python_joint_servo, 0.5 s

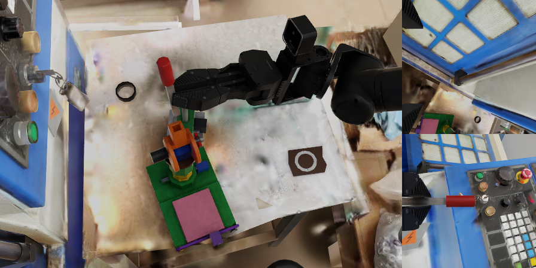R joints -25 -82 60 -109 -89 -38 46, 448 -193 310, 42 88 22, 90 -39 -18, 12. L joints 136 39 -172 -118 -164 69 48, 265 234 528, 54 -9 -84, -16 -99 0, 108. Camera 169 35 1039, 26 -26 -93, -71 -71 0
right.servo_j([-0.435, -1.427, 1.054, -1.900, -1.546, -0.668, 0.808])
right.gripper.move(0.012)
left.servo_j([2.376, 0.675, -2.997, -2.066, -2.861, 1.204, 0.838])
left.gripper.move(0.108)

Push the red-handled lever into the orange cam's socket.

right.servo_j([-0.345, -1.419, 0.990, -1.941, -1.559, -0.698, 0.816])
right.gripper.move(0.000)
